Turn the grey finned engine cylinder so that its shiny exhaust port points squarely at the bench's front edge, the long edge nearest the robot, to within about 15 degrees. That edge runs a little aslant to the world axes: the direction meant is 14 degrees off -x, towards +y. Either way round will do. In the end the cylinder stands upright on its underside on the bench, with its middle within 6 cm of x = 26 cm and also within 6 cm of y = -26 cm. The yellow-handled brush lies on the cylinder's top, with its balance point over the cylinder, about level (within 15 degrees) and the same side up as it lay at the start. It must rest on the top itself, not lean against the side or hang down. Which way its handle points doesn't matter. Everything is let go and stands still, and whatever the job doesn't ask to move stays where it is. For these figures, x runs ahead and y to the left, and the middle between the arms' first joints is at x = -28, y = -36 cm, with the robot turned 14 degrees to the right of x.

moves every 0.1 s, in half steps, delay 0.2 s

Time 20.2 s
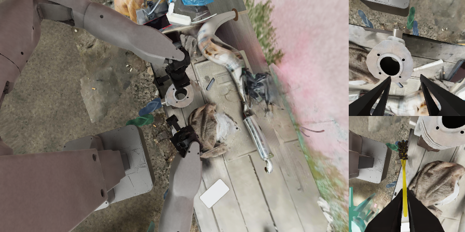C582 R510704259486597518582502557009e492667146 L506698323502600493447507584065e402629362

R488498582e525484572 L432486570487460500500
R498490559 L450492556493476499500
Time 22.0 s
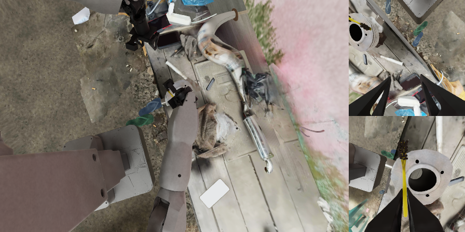C582 R506712299485597516577502564009e493664184 L473693360515596476412524541065e365597367

hold
hold
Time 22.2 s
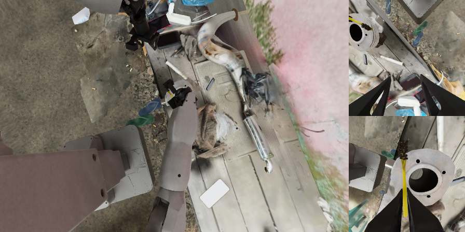C582 R506712299484597516577502564009e493664184 L473693360515596476412524541065e365597367

hold
hold
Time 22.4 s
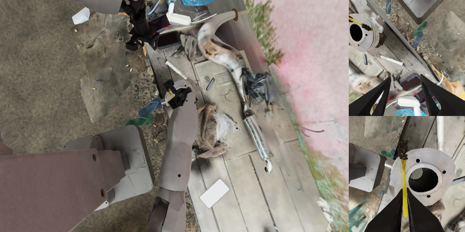C582 R506713299485597516577502564009e492664184 L473693359515596475412524541065e365597367

hold
R500500500500500500525
R502500499500500500525
R502492499500500500520
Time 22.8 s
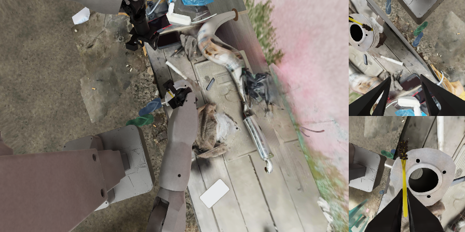C582 R506713299485597516577502564013e492664184 L473693359515596475412524541065e365597367

R500484500
R504456494
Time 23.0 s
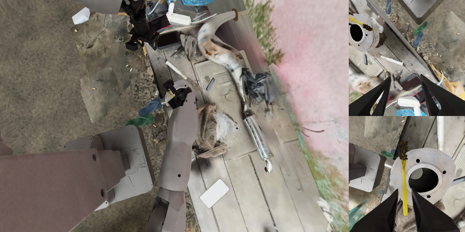C582 R506713299485597516577502564032e492664184 L473693359515596475412524541065e365597367

R510432488502498499500
R529406468515484495500
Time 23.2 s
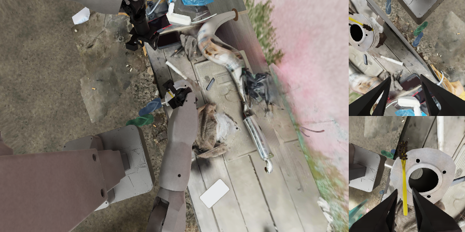C582 R505710298484598516577502564033e494663183 L473693359515596475412524541065e365597367

R546398448527474491500
R547428434521478494500
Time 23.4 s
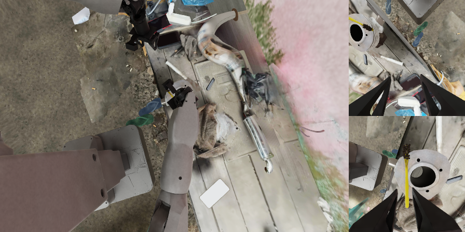C582 R506702297485597519573498568033e496662179 L473693359515596475412524541065e365597367

R541460435513486496500e530478418
R522486464507494496500e521482452
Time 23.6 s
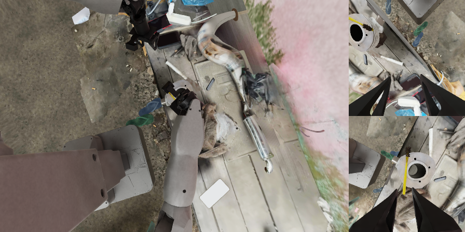C582 R512692289485595528566489574033e500659169 L473693359515596475412524541065e365597367

R506494486
R496492504
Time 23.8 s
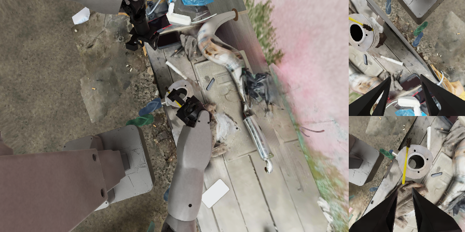C582 R515692285484595528566488574033e501659166 L473693359515596475412524541065e365597367

R494494505
R497496504
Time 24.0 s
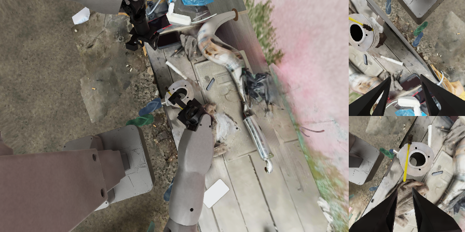C582 R514692285485595529565488575033e502658165 L473693359515596475412524541065e365597367

R501496502
R498496501
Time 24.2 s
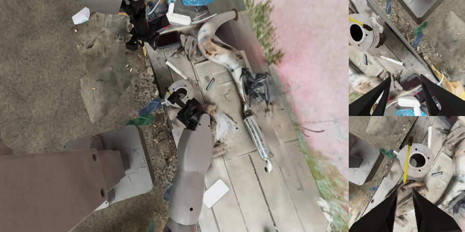C582 R514692285485595529565488575033e502658165 L473693359515596475412524541065e365597367

R499496503
hold
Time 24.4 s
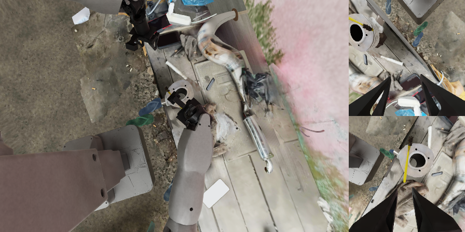C582 R514692285485595529565488575033e502658165 L473693359515596475412524541065e365597367

hold
hold
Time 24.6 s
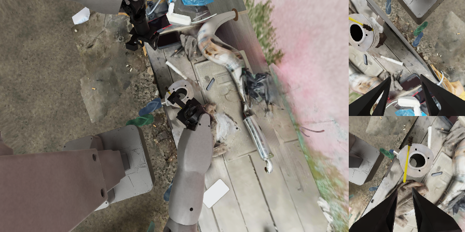C582 R514692285485595529565488575033e502658165 L473693359515596475412524541065e365597367

hold
hold
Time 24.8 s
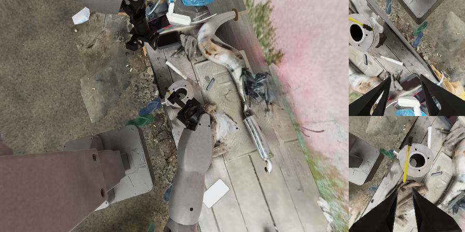C582 R514692285485595529565488575033e502658165 L473693359515596475412524541065e365597367

hold
hold
